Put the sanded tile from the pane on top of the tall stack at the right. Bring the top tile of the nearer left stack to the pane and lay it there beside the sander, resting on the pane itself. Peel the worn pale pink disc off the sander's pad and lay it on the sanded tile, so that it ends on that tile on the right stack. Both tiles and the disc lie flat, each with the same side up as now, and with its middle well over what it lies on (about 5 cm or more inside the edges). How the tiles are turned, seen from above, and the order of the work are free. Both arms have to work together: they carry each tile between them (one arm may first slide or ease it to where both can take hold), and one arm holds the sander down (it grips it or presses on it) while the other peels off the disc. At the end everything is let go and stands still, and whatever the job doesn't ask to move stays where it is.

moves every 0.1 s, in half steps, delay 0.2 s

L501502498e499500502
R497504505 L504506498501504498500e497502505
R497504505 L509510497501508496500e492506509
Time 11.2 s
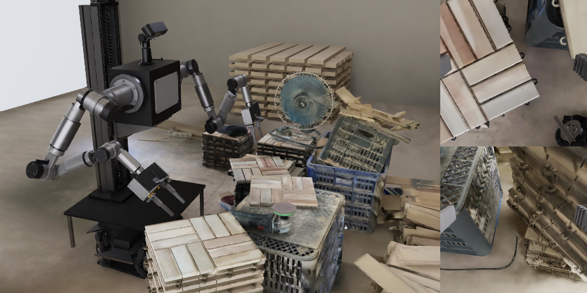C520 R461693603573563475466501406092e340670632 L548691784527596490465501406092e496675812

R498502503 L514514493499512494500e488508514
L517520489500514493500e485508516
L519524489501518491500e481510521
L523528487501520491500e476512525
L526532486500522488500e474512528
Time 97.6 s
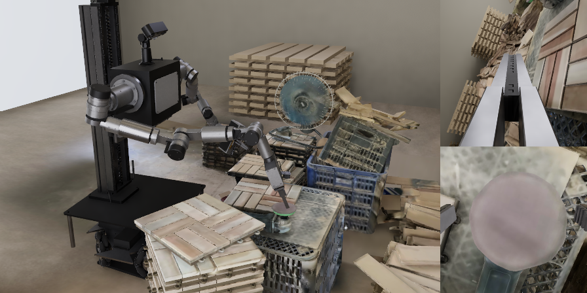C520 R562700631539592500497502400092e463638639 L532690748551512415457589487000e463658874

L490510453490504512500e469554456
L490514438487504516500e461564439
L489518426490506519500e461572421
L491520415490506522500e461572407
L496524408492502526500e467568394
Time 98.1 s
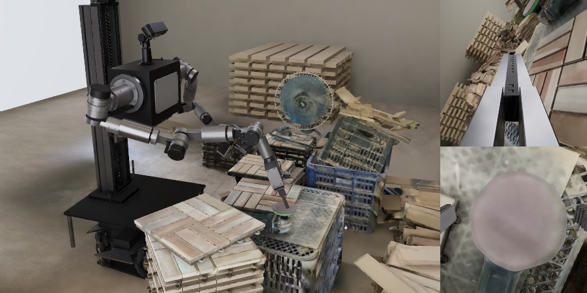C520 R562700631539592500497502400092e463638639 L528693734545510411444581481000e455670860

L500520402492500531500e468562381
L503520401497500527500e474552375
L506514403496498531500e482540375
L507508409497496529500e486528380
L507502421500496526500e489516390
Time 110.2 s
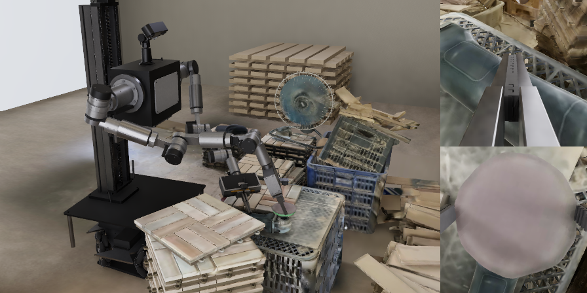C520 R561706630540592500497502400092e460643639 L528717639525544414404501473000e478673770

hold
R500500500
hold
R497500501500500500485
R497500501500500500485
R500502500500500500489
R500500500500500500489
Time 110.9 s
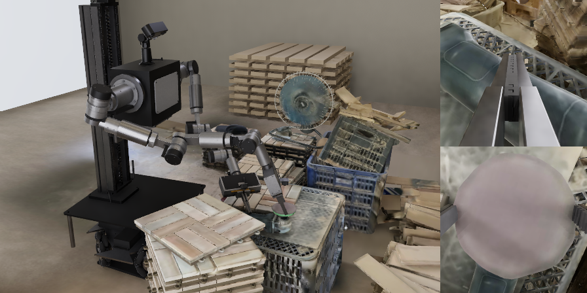C520 R561706630540592500497502400088e460643639 L528717639525544414404501473000e478673770

R500500500500500500489
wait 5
L502504501
L500508500
R500498500 L500506500
R500496500 L501504503
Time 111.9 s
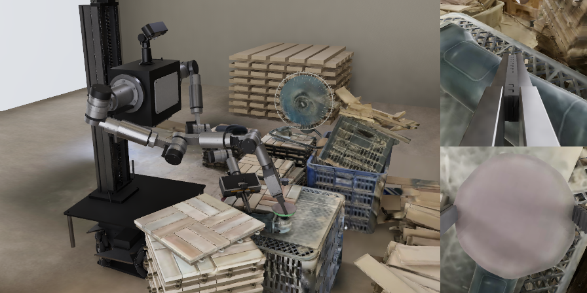C520 R561706630540592500497502400088e460643639 L528717639525544414404501473000e478673770

R500494500 L501506503
R499494502 L499506502
R499496502 L499504502
R500496500 L501504503
R500494500 L501504503
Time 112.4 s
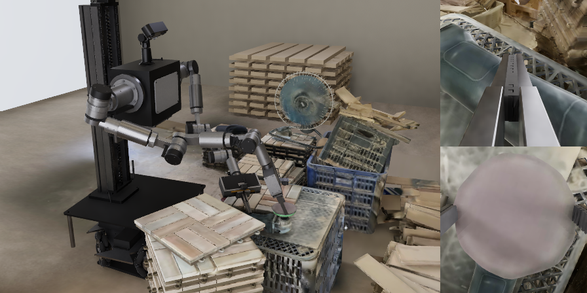C520 R561706629540592500497501400088e460643639 L528717639525544414404501473000e478672770

R497494501 L501504503
R498496499 L501506503
R500496500 L501506503
R500494500 L499504502
R500494500 L499504502
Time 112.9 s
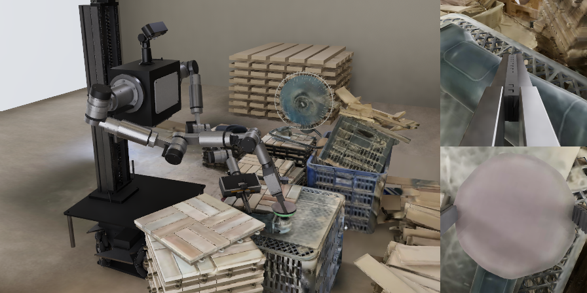C520 R560705629540592500496502400088e461643639 L528717639525544414404501473000e478672770

R500494500 L501504503
R500494500 L501504503
L499504502
R500498500 L499504502
R500496500 L501506503
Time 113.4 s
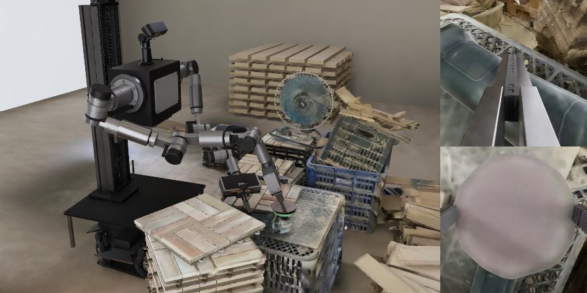C520 R560704629539592501496502400088e461642639 L528717639525544414404501473000e478672770

R503494499 L501504503
R501496498 L501504503
R500496500 L501504503
R500496500 L499504502
R500494500 L499506502
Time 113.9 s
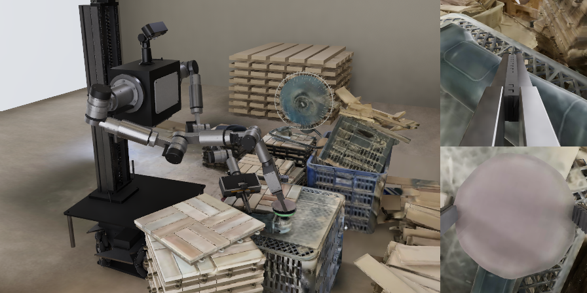C520 R560703629540592501496502400088e461642639 L528717639525544414404501473000e478672770

R500494500 L499506502
L501504503
L501504503
L499504502
L499504502
L501504503
L501506503
L499506502
L499504502
L501504503
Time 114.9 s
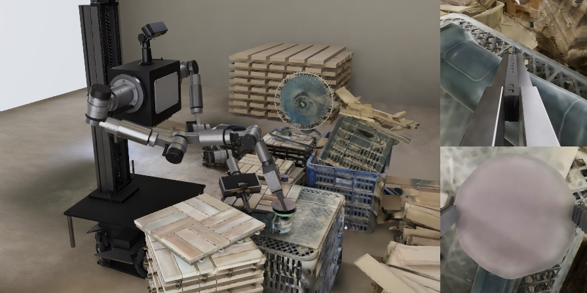C520 R560702629539592501496502400088e461642639 L528717639525544414404501473000e478673771

R478466490 L497480519502500501540
R457432481 L490454537502500501540
R450424481499500502490 L489446543500500500540
R450424481 L490446541500500500539
R451422480 L491446542500500500526
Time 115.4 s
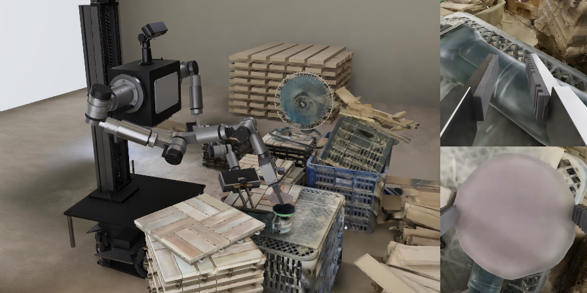C520 R553690626539592500497502400088e460643641 L527710646525545414404501473034e478676777

R452422478 L490444541500500500513
R452420478499502502490 L490444541
R452420478 L490444541
R473454487 L493470524
R493488496 L498494506
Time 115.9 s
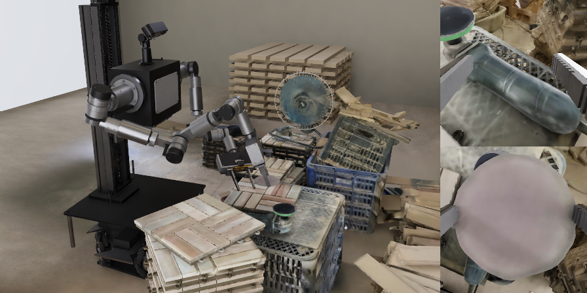C520 R541672622538592500496501400088e460643642 L525696655525545414404501472060e477680784

hold
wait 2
R492504483502504501490e498506489
R467516437506516502490e489524459
R432530381512532500490e471548424
R395538340510544499490e450566395
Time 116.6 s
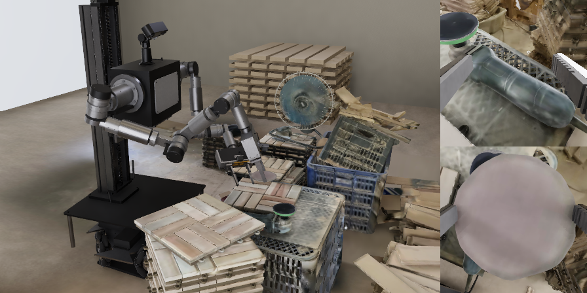C520 R537669615538593499492503400088e458645635 L524694657525545414404501472060e478680786

R363536323507548500490e427572378
R342530329500546500490e408568375
R333520349493540503490e395558383
R342510384489532505490e396542400
R372502418489522505490e411526424
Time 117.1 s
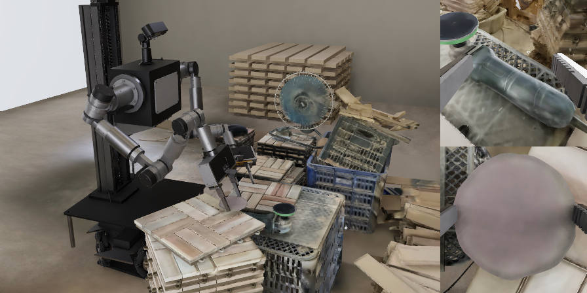C520 R501677573536592488453507412088e443658610 L524694657525545414404501472060e478680786

R420500454492512504490e443512455
R468500484e478504483
R495500497
hold
hold
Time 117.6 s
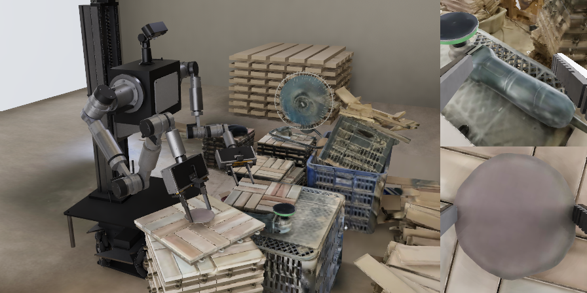C520 R483677561532592479444501417088e428664596 L524694657525545414404501472060e478680786

hold
R500502500
R500504500
R500504500
R500506500
R500506500
R499506502
R500506500
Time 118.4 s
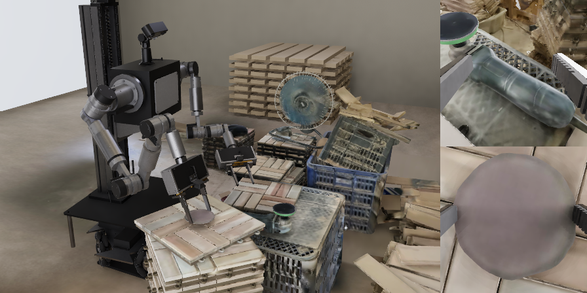C520 R483678561531593479444500417088e428664597 L524694657525545414404501472060e478680786

R500506500
R500506500
R500506500
R500506500
R500506500
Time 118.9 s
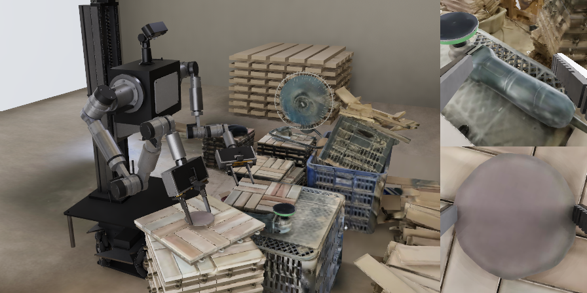C520 R483680561531593479444500417088e427665597 L524694657525545414404501472060e478680786

R502506501
R502504501
R500504500
hold
R500504500
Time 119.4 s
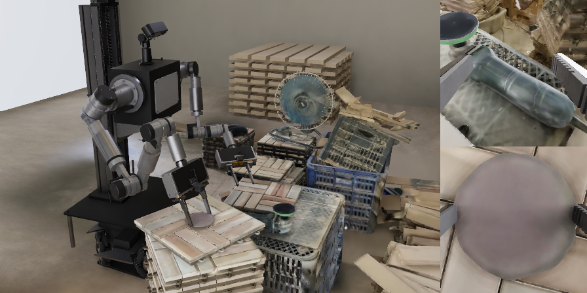C520 R483681561531593479444500417088e426666598 L524694657525545414404501472060e478680786

R500506500
R500506500
hold
R500504500
R500506500
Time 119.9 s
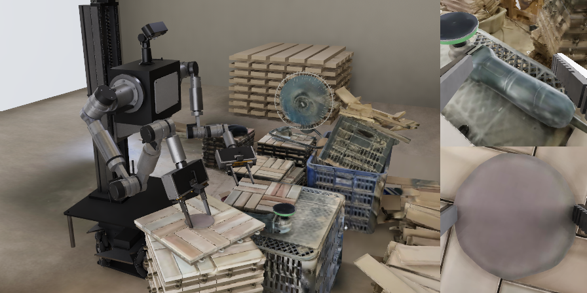C520 R483682561531593479444500417088e426667598 L524694657525545414404501472060e478680786

R500506500
R500500500
hold
hold
R499498502
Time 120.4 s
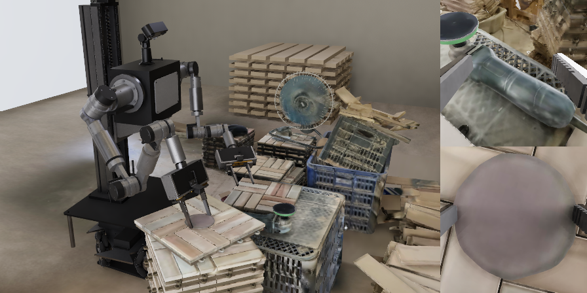C520 R483682561532592479443501418088e425667598 L524694657525545414404501472060e478680786

R499496502
hold
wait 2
R500500500500500500514
hold
hold
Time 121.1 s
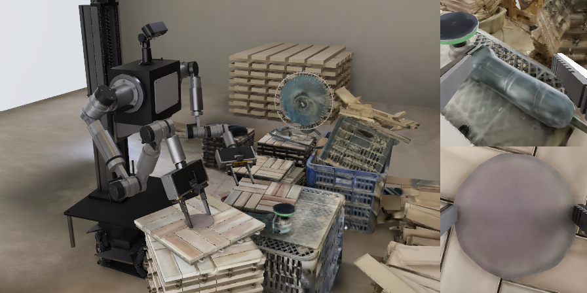C520 R483682561532592479444500417089e425667598 L524694657525545414404501472060e478680786

hold
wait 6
R500494500
R500488500
R500472500
R500460500
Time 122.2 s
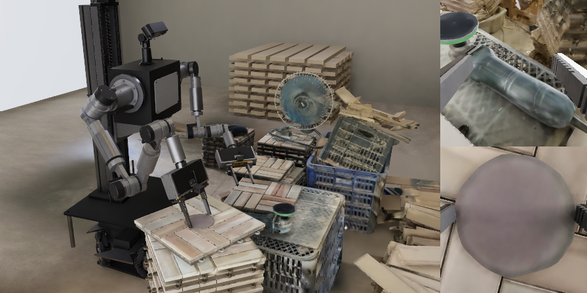C520 R483681562532593479444501417092e426666598 L524694657525545414404501472060e478680786

R482438512
R465422527
R459416530
R457418532
R476452518
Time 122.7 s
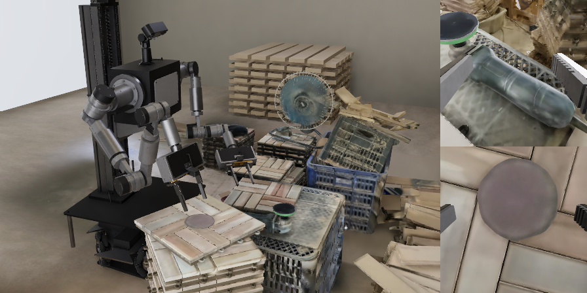C520 R477665567531593480444501417092e432658593 L524694657525545414404501472060e478680786

R495486504
hold
hold
hold
hold
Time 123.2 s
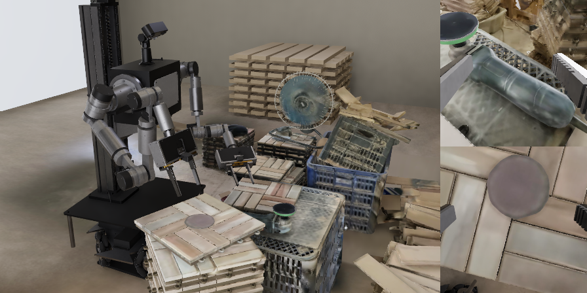C520 R474658569532592479444501417092e435653590 L524694657525545414404501472060e478680786

hold
hold
hold
hold
hold
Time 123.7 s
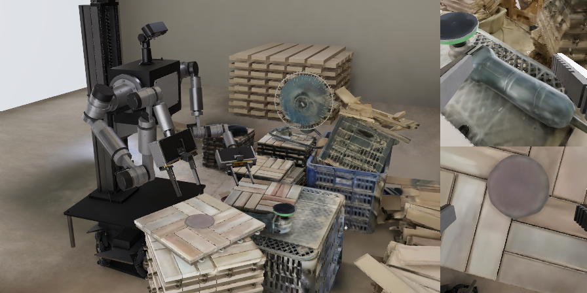C520 R474658569532592479444501417092e435653590 L524694657525545414404501472060e478680786

hold
hold
hold
hold
hold
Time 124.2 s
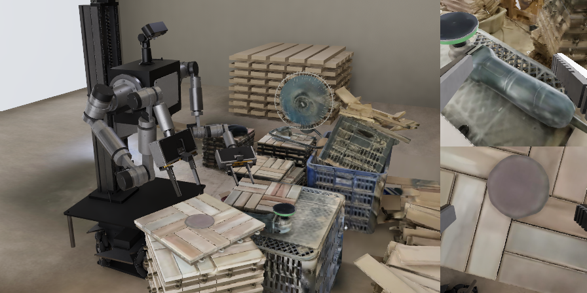C520 R474658569532592479444501417092e435653590 L524694657525545414404501472060e478680786

done
